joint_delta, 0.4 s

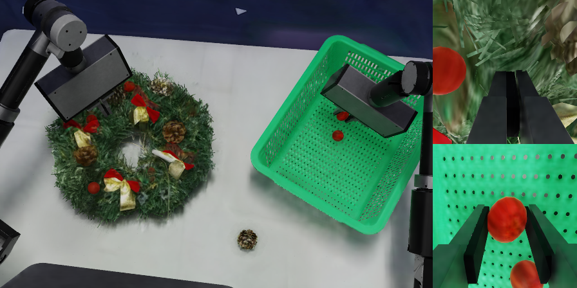R joints 125 -89 -93 -79 11 99 31, 558 -250 27, 24 15 -96, -42 -88 -24, 21. L joints -113 -93 119 -95 -22 116 -84, 489 221 58, -11 -17 -98, 71 -70 5, 0. Camera 76 -42 974, 38 4 -92, 11 -99 0

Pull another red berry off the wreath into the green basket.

R498500499503499497500517 L501501501502499502501500
